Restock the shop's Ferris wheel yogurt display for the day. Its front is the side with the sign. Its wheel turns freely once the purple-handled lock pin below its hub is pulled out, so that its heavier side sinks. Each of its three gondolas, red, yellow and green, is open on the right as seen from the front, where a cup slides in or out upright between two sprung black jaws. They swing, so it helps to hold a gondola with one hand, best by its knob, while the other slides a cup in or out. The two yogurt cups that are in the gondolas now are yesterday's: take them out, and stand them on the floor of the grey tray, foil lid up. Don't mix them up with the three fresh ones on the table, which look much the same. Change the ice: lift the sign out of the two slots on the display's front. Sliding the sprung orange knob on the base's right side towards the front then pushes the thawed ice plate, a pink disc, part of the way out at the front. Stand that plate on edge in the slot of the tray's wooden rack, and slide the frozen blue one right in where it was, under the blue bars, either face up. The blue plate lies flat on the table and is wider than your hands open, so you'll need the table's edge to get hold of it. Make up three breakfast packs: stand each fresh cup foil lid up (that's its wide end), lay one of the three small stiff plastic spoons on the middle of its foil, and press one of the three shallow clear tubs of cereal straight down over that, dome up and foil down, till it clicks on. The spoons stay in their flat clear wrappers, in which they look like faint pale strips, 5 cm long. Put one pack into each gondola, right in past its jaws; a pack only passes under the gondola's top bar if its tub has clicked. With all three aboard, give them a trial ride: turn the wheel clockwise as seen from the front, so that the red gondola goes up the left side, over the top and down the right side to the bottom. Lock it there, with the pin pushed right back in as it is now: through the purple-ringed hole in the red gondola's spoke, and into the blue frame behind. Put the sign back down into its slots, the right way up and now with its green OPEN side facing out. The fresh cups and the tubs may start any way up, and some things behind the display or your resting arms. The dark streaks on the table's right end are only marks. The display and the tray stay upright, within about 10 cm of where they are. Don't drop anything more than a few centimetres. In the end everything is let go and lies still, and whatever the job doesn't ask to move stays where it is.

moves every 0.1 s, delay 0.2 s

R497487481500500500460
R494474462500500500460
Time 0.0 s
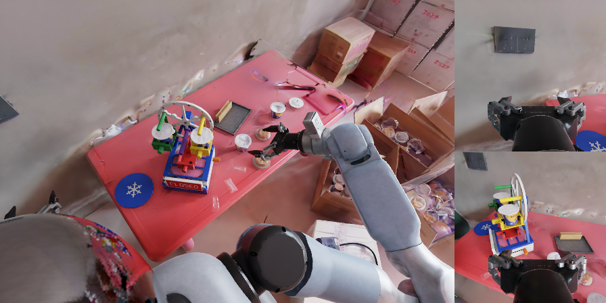C556 R520665368430557543552499585104e600640251 L358668318456528586588496546104e386679169

R494480471501500500460e496485473
R496493490501499499461e501485490
R500501499499500499472
R500500500500500500484
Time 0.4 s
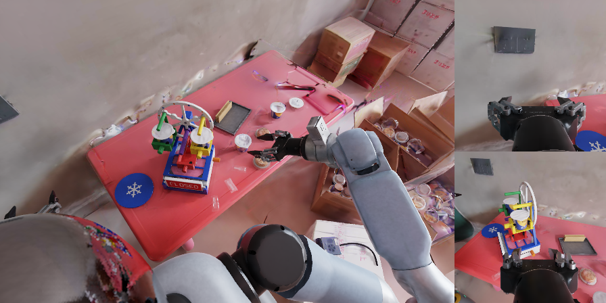C556 R519659359430556544552500585057e599638243 L358668318456528586588496546104e386679169

hold
hold
hold
hold
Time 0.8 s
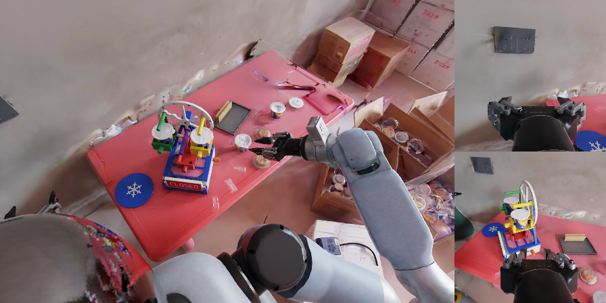C556 R519659359430557543552500585036e599637243 L358668318456528586588496546104e386679169

R497502501500499499500e501500504
R489506501501495497500e504499512
R477512501502490495500e508498524
R466517499504484494500e510498536
R456523496505479492500e510497547
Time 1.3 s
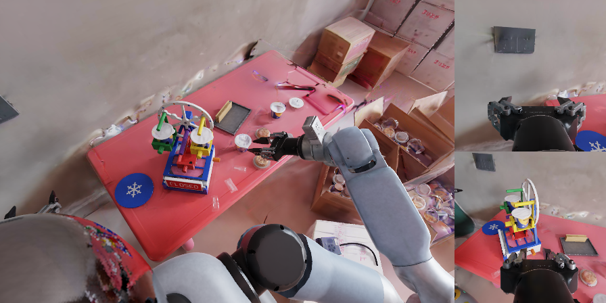C556 R516661359430558541548497587036e600637247 L358668318456528586588496546104e386679169

R451528492506475489500e509494557
R448532487507471487500e507490565
R447536482509468486500e502487571
R451540476510466485500e496484574
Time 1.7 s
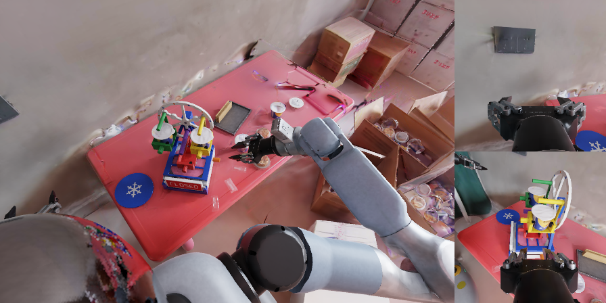C556 R499671357428566524517484597036e603635267 L358668318456528586588496546104e386679169

R458543470510463483500e489479576
R466545468511461482500e482475577
R477545469512461481500e475472573
R490545471512461480500e469469568
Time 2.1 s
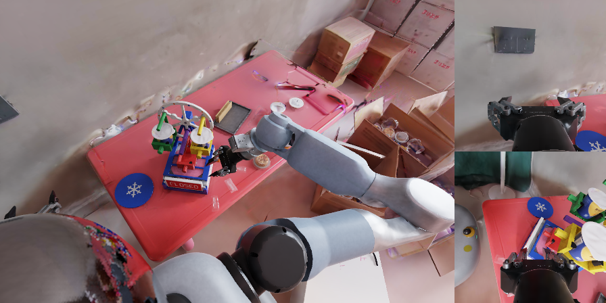C556 R481687348439579502463470588036e600627296 L358668318456528586588496546104e386679169

R500542475512462480500e465467561
R509538481511464481500e462467553
R516534486510466482500e461468545
R522527496510470482500e462468537
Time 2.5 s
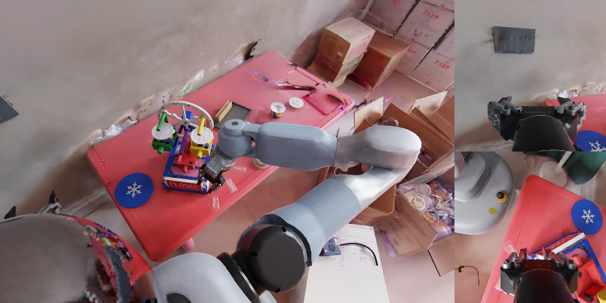C556 R477705338466594492416474548036e588615323 L358668318456528586588496546104e386679169

R521519501508474484500e464473530
R518514503507479487500e470478522
R516510505505485490500e477484515
R510505502503491494500e486490508
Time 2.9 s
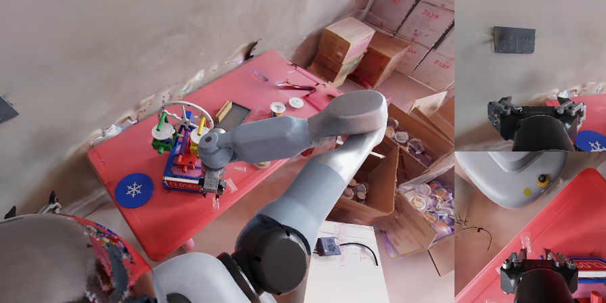C556 R485715337492600496401492507036e573604337 L358668318456528586588496546104e386679169

R504502501501497498500e494496503
hold
hold
hold
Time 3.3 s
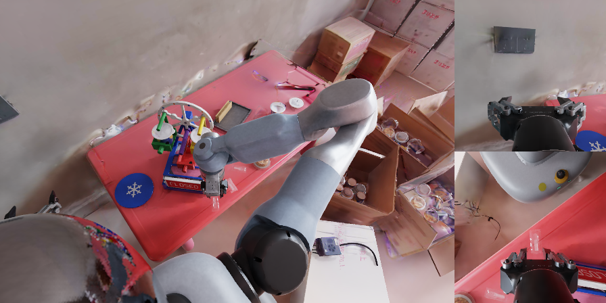C556 R488717338499600500400499496036e568600340 L358668318456528586588496546104e386679169

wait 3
R500502499500499500500
R500503498500497500500
R500505498500497499500
R500505497500497499500
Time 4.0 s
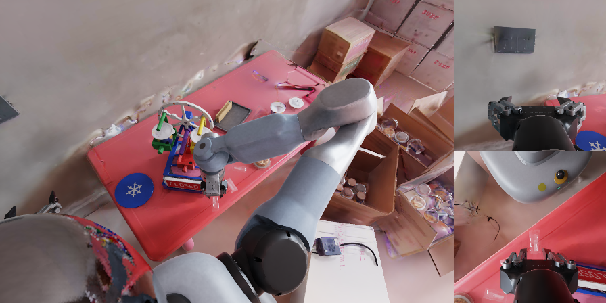C556 R488717338499600499400499495036e568599340 L358668318456528586588496546104e386679169

R500505497
R500505497500498500500
R501505497500497500500
R501504496
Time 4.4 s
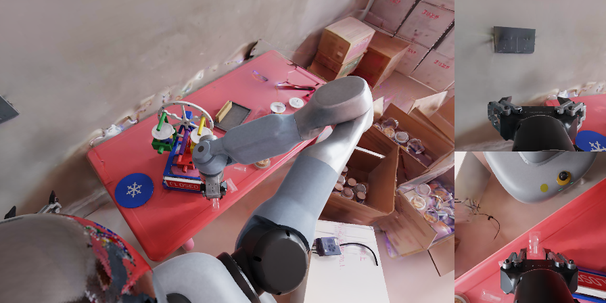C556 R488719337500600500400500491036e566599342 L358668318456528586588496546104e386679169

R500504496500497500500
R500505497500497500500
R501505496500497500500
R501505497
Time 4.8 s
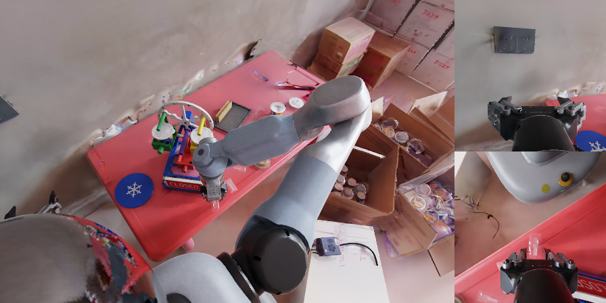C556 R488720336499600500401499488036e565599342 L358668318456528586588496546104e386679169

R501504498
R501504499
R500505500
R500500500
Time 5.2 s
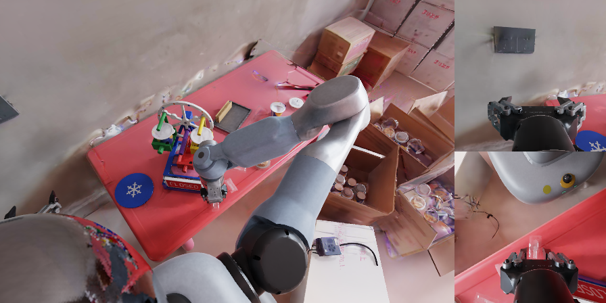C556 R488722335499600500401499485036e565599343 L358668318456528586588496546104e386679169

hold
R501499500
hold
R500500500500500500464
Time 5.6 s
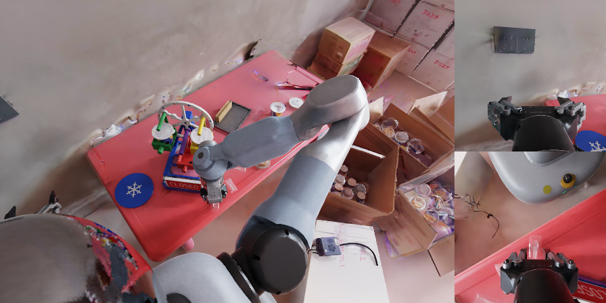C556 R488722335499600500401499485035e564599343 L358668318456528586588496546104e386679169

R501500499500500500464
R501500499500500500476
R501500499500500500483
R500500500500499499483
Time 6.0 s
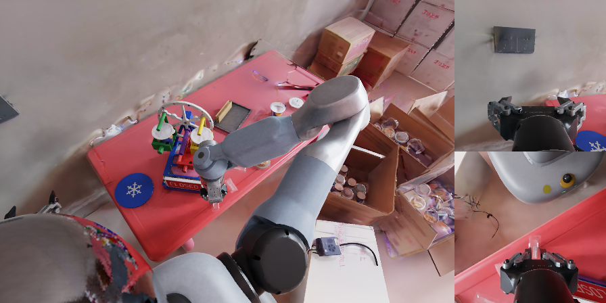C556 R488722335499600500401499485018e564599343 L358668318456528586588496546104e386679169

R500500500500499499483
R500483500
R501466501
R510464508
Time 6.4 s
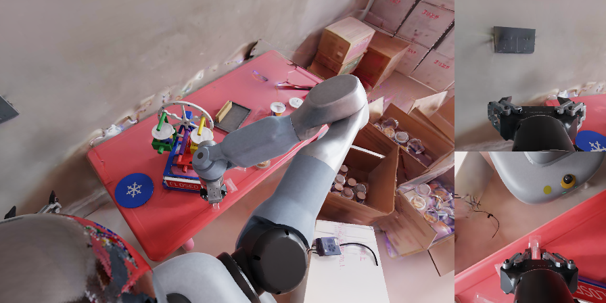C556 R488721335500600499401500485018e566599342 L358668318456528586588496546104e386679169

R524471514
R532475515
R530475515
R515485509
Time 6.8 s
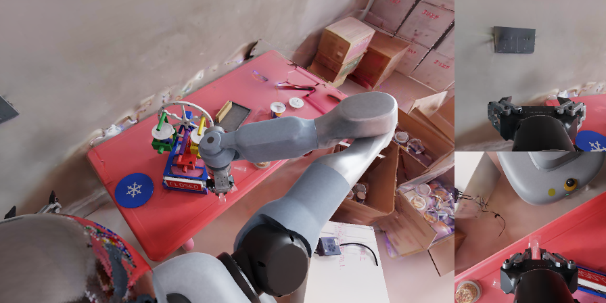C556 R496708338501600499401501484018e578604332 L358668318456528586588496546104e386679169

R502494505
R500499501
hold
hold
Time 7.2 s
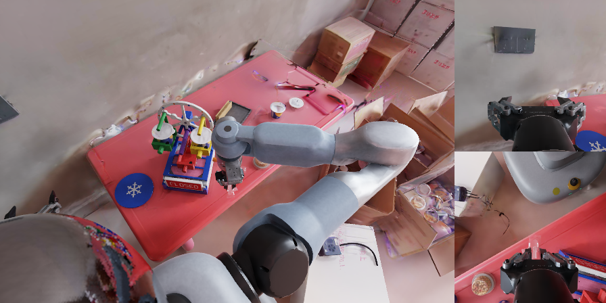C556 R502703341500600500401500484018e588615323 L358668318456528586588496546104e386679169

hold
R501501505499504500490e500500500
R505503518498513499490e497494504
R510505537497524498490e492486510
R515505555497533497490e487479515
R519503570498538496490e483476517
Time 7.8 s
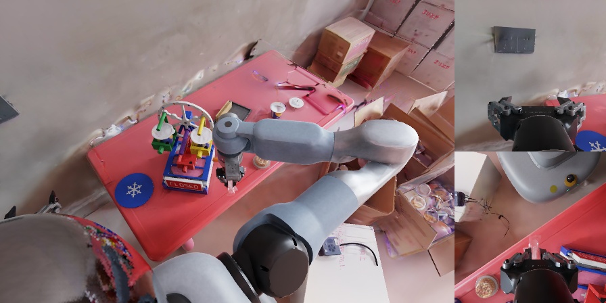C556 R502704345500600497400500497018e587613324 L358668318456528586588496546104e386679169

R522500576500539496490e481476518
R523497574503536497490e482479515
R522494563504530497490e486483511
R516495541503519498490e490489507
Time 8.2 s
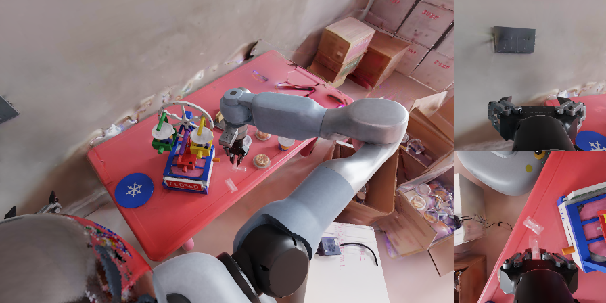C556 R509705371502600494412504547018e581604330 L358668318456528586588496546104e386679169

R507497519502508499490e496495503
R503500504
hold
hold
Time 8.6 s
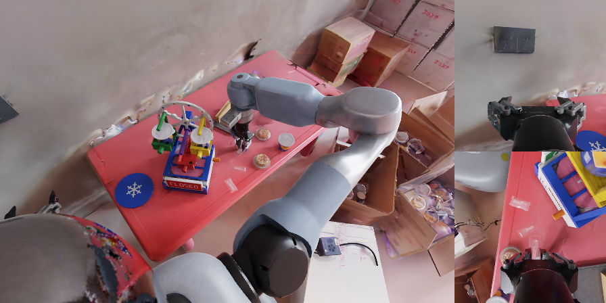C556 R513703384503600497425504566018e577600333 L358668318456528586588496546104e386679169

hold
R503501511500508501490e497498502
R511503534501528502490e491494507
R523504557503542502490e486491510
R527503552504536500490e488493508
R517501527503517499490e495497504
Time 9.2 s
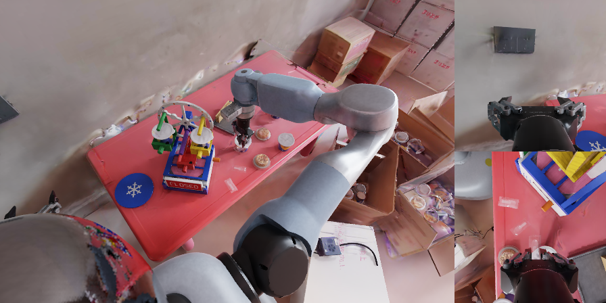C556 R515704393499600497444502583018e575599334 L358668318456528586588496546104e386679169

R505500507501503500490
hold
hold
hold
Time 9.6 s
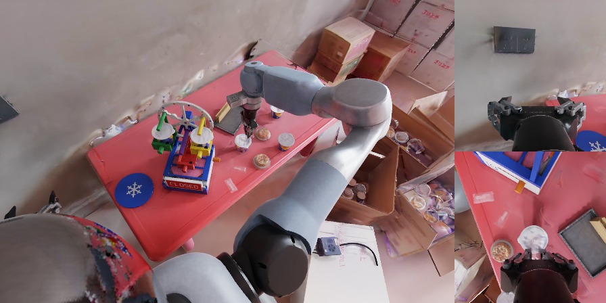C556 R520704402499600500464499593018e573598336 L358668318456528586588496546104e386679169

hold
R496503498
R491506496
R488508492
R488507493
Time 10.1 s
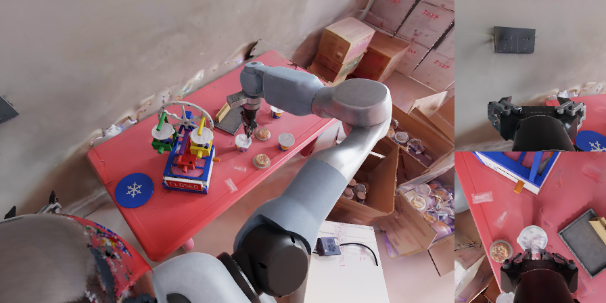C556 R520705402499600501464499593018e573598336 L358668318456528586588496546104e386679169

R493506495
R497505497
R498502499500500500514
R498502498500500500513
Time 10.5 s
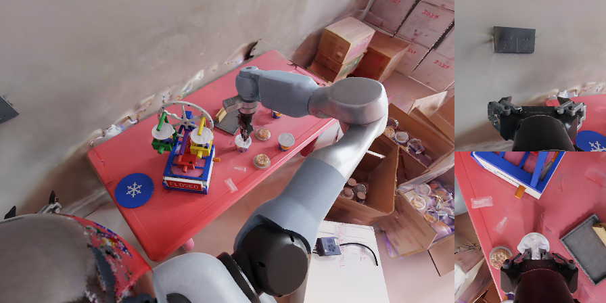C556 R517708400499600501464499593018e571598337 L358668318456528586588496546104e386679169

R499502498499500500511
R499501498
R500490498
R500480497
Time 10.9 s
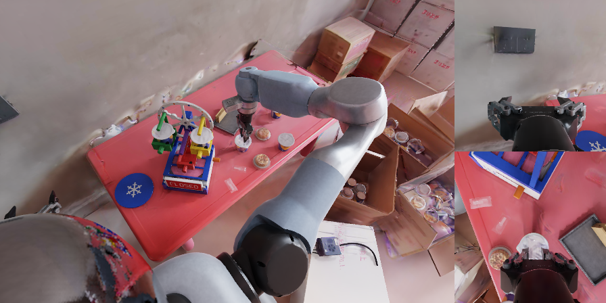C556 R516708401499600501464499593029e572598337 L358668318456528586588496546104e386679169

R499463488501500500540
R500454476500500500540
R495470482500499501536e514498486
R495490494501499501517e503495496
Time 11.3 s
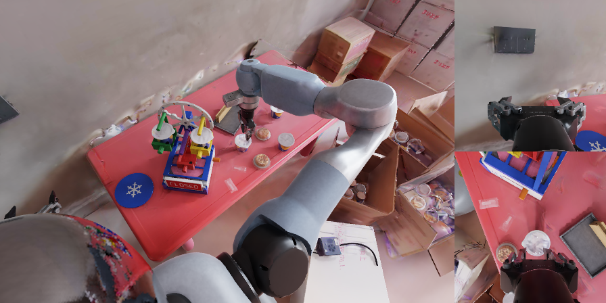C556 R518698397501600500464500593049e575597334 L358668318456528586588496546104e386679169

R500500498500500500507
hold
hold
hold
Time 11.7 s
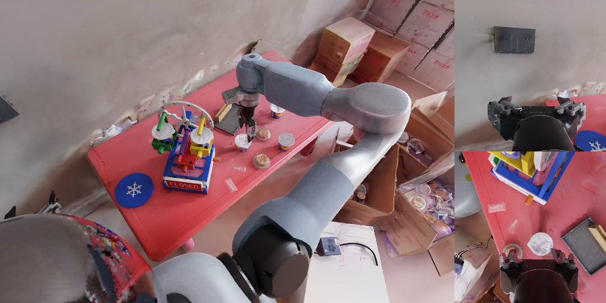C556 R517693394499600501464499593075e578597331 L358668318456528586588496546104e386679169

hold
R498503498499500501500e501502500
R495511494498500505500e505509497
R492522488496500510500e512521493
R489531481495501515500e518532488
R483536476494502520500e522540481
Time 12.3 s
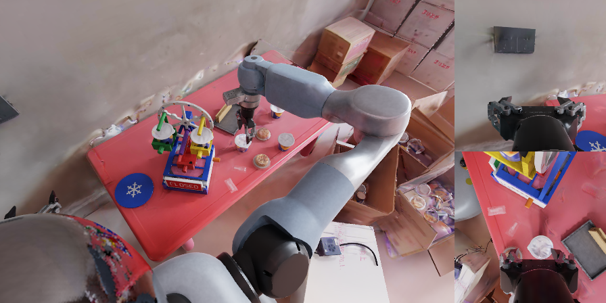C556 R515695393494600499464499593075e580600330 L358668318456528586588496546104e386679169

R479538472494504524500e525547474
R477535471495507527500e525552466
R479530472495510529500e525553456
R478522475496514531500e522554449
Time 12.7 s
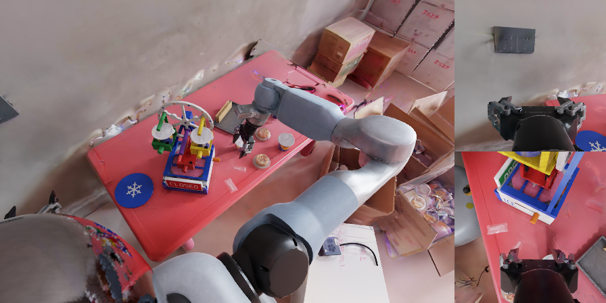C556 R507709384463593493469495595075e589617321 L358668318456528586588496546104e386679169

R484513482499518532500e518552439
R494505487500522532500e514547431
R506498494501525530500e508541427
R520493500503528528500e502535424
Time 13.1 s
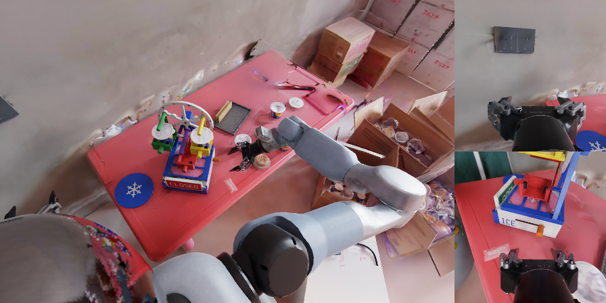C556 R500716376425566503495489599075e597638299 L358668318456528586588496546104e386679169

R534490503504530525500e496528423
R546490502504531522500e491520425
R554489501504531519500e487514430
R559491498504529515500e485508437
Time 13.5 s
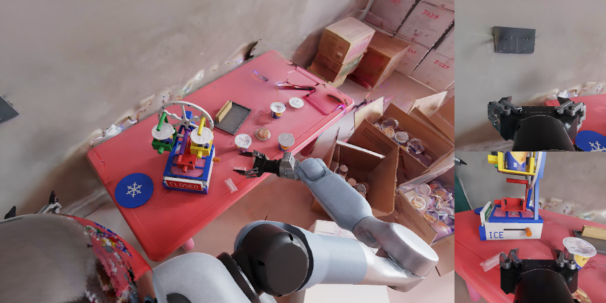C556 R510713377414532540539491592075e598652269 L358668318456528586588496546104e386679169

R557491495504526512500e484504446
R551493493503521509500e485501457
R539495492502515506500e488500469
R524496495501509503500e493499482
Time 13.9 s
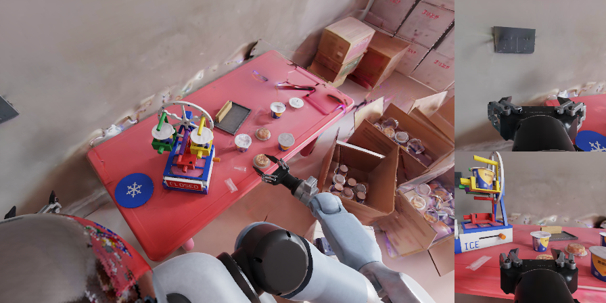C556 R533710377432512573573499568075e593655245 L358668318456528586588496546104e386679169

R509498498501504501500e497499492
R501498500
hold
hold
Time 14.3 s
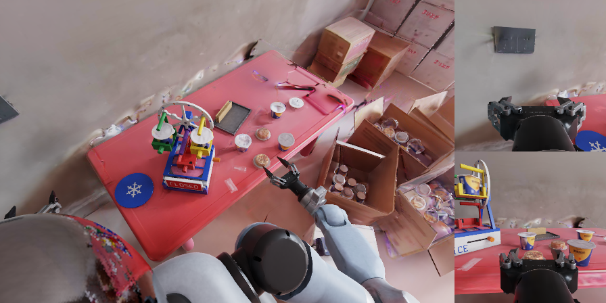C556 R541709375441508580581501559075e590655238 L358668318456528586588496546104e386679169

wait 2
R497504503
R495509505
R495513507
R496513508
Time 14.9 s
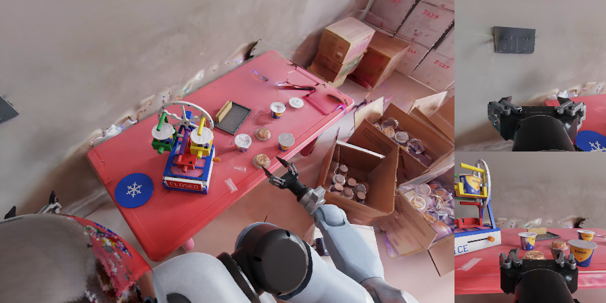C556 R540709376441508580581501559075e589657238 L358668318456528586588496546104e386679169

R496513508e492516505
R496512507e491517504
R497511507
R497511506
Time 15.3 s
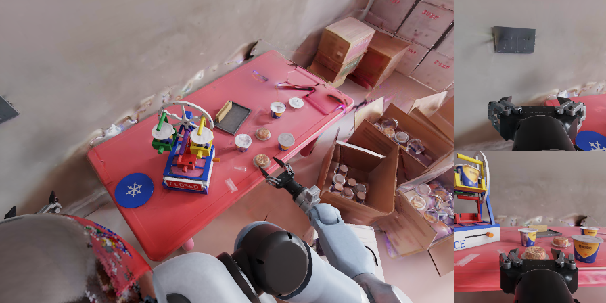C556 R538714378441508580580501559075e588661241 L358668318456528586588496546104e386679169

R498508504
R498504505
R497503507e494509503
R495503507e494510503
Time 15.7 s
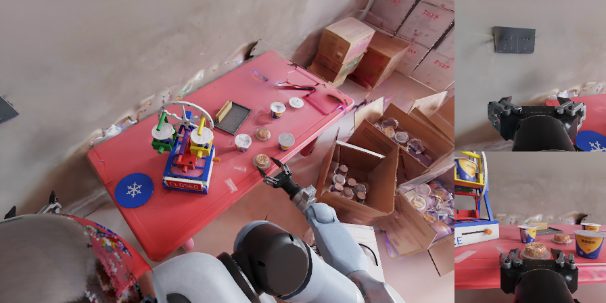C556 R537718380441508580581501559075e585665243 L358668318456528586588496546104e386679169

R497502507
R498502506
R498503505
R499502503499500500460
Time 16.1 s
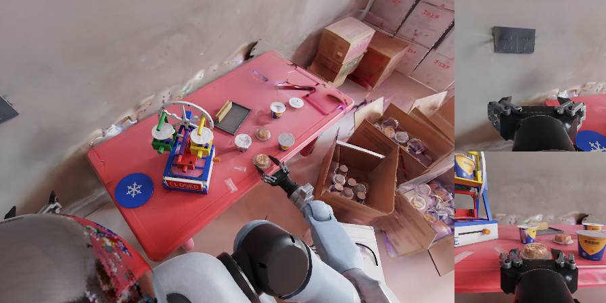C556 R535718383441508580581501559075e584668244 L358668318456528586588496546104e386679169

R500501502499500500460
R500500501500500500460
R500501500500500499460
R500501500500500499460
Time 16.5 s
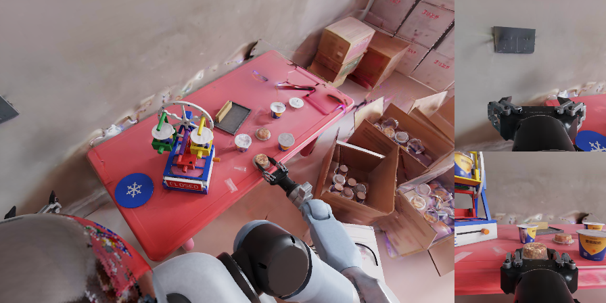C556 R534719384441508580581501559054e584669245 L358668318456528586588496546104e386679169

R501501500500500500460
R501490500
R501479500
R501482500
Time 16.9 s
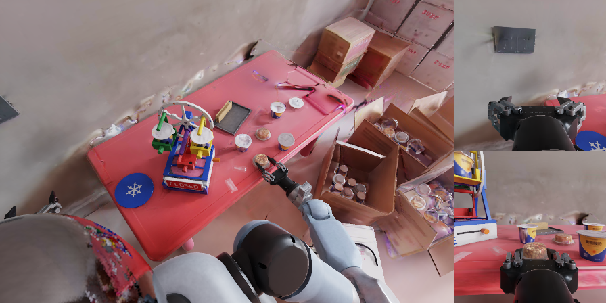C556 R534718384441508580581501559054e584668245 L358668318456528586588496546104e386679169

R500492500
hold
hold
hold
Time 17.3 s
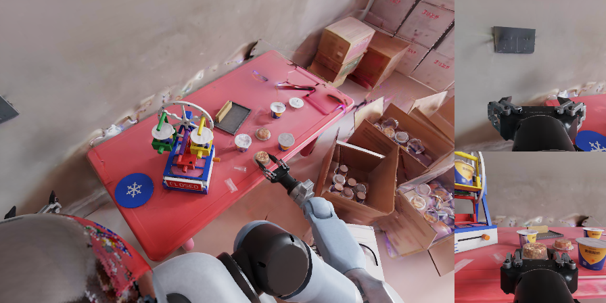C556 R534714384441508580581501559054e586665244 L358668318456528586588496546104e386679169

hold
R496488500e508489500
R485468497e521469501
R477464493e523464501
R481480492e512479501
R492496495
hold
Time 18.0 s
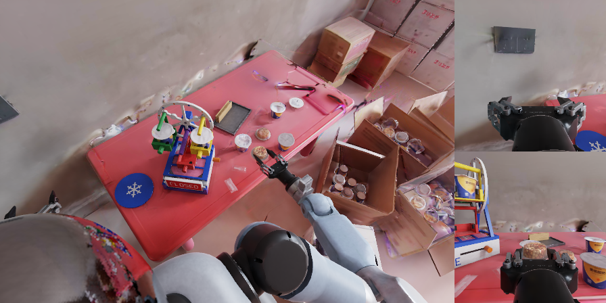C556 R530703383441508581581501559054e591657244 L358668318456528586588496546104e386679169

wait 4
R493492510
R486484519
R484485520
R488493515
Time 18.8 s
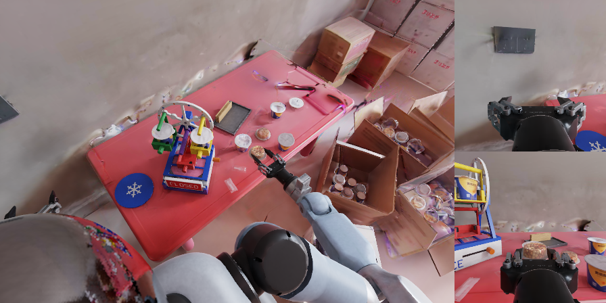C556 R527702385441509580581501559054e592656245 L358668318456528586588496546104e386679169

R491500512
R492501512
R492501512
R493501511
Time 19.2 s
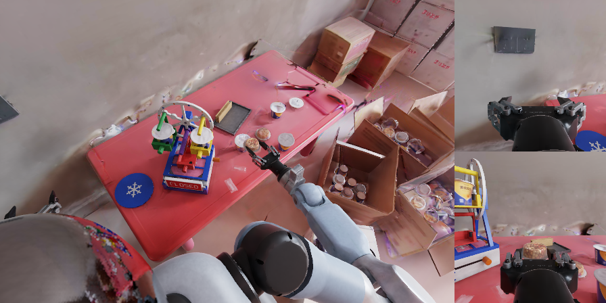C556 R522699391441508580581501559054e593658251 L358668318456528586588496546104e386679169

R493501511
R493502512
R492501512
R493501511
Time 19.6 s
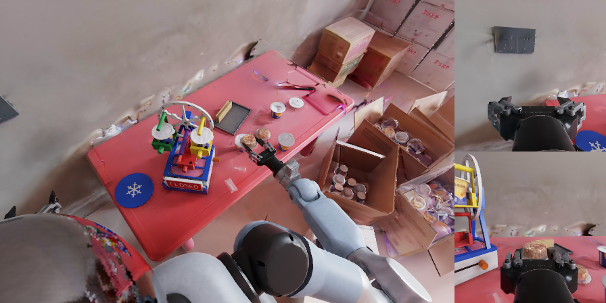C556 R519699395441508580581501559054e592660255 L358668318456528586588496546104e386679169

R494501509
R495501508
R495501508
R497501506
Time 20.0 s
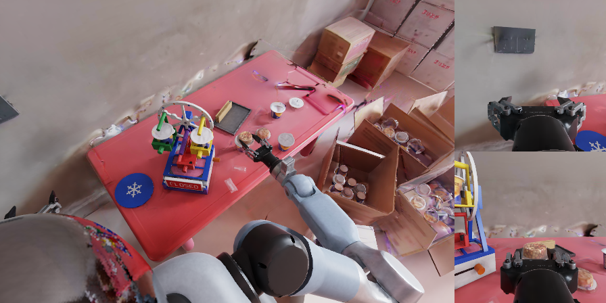C556 R516699399441508580581501559054e592662259 L358668318456528586588496546104e386679169

R498503504
R498506504
R499504503
R500504502
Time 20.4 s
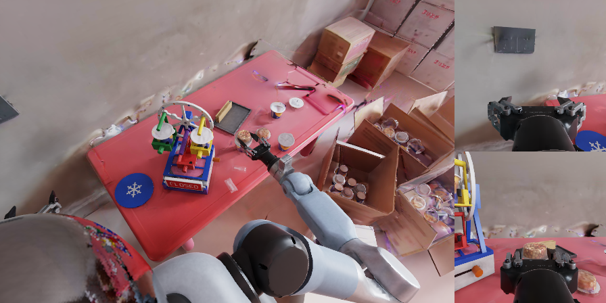C556 R515700401441508580581501559054e591663261 L358668318456528586588496546104e386679169

R501505501
R501506501
R501506501
R500506500
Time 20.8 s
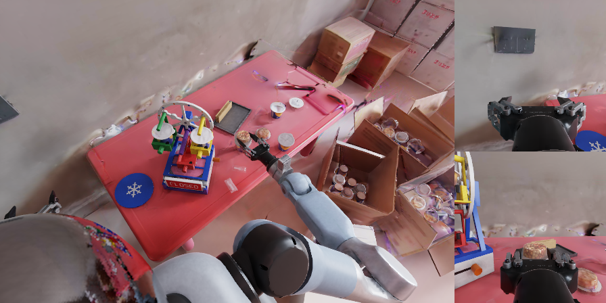C556 R514701401441508580581501559054e591664262 L358668318456528586588496546104e386679169

R500506500
R501504500
R501504500
R500505500
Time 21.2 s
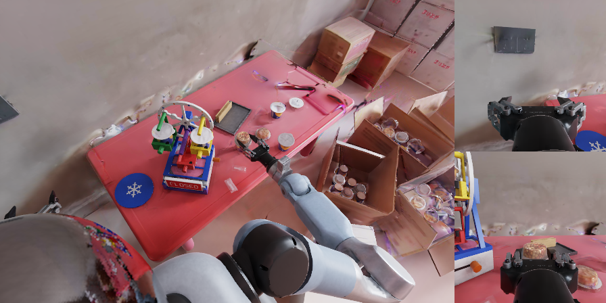C556 R514703401441508580581501559054e590665262 L358668318456528586588496546104e386679169

R500506500
R500505500
R501507499
R501508499
